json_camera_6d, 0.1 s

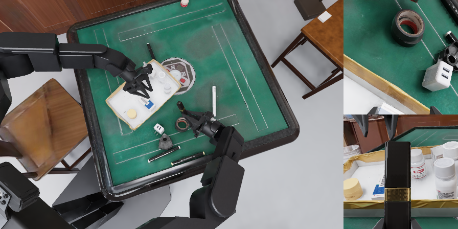R 58 -2 846, -81 -54 22, 58 -72 38, 17. L -93 -87 835, 63 59 50, -26 77 -58, 37. Camera 926, -1 -26 -97
{"right": {"position": [0.058, -0.002, 0.846], "rotation": [0.042, -0.434, -0.900, 0.579, -0.724, 0.376], "gripper": 0.017}, "left": {"position": [-0.093, -0.087, 0.835], "rotation": [0.729, -0.238, -0.642, -0.260, 0.770, -0.582], "gripper": 0.037}}

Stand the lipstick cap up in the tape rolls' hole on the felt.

{"right": {"position": [0.057, -0.002, 0.846], "rotation": [0.043, -0.433, -0.900, 0.579, -0.724, 0.376], "gripper": 0.012}, "left": {"position": [-0.070, -0.102, 0.807], "rotation": [0.642, -0.190, -0.743, -0.371, 0.772, -0.517], "gripper": 0.036}}
